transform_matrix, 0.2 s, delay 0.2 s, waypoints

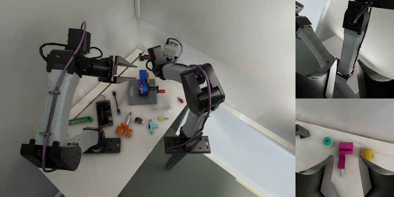R 401 -125 74, 74 -33 -58, -43 -90 -3, 46. L 178 34 331, 25 -78 -57, 84 -12 53, 36. Camera -192 -8 837, 47 -2 -88, -2 -100 1
right matrix: 0.513 -0.427 0.745 0.401 -0.267 -0.904 -0.334 -0.125 0.816 -0.027 -0.578 0.074; gripper: 0.046
left matrix: 0.480 0.840 0.254 0.178 0.615 -0.116 -0.780 0.034 -0.625 0.530 -0.573 0.331; gripper: 0.036

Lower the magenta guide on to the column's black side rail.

right matrix: 0.488 -0.453 0.746 0.406 -0.253 -0.892 -0.375 -0.127 0.835 -0.006 -0.550 0.070; gripper: 0.047
left matrix: 0.486 0.837 0.254 0.177 0.611 -0.118 -0.783 0.034 -0.625 0.535 -0.569 0.332; gripper: 0.037
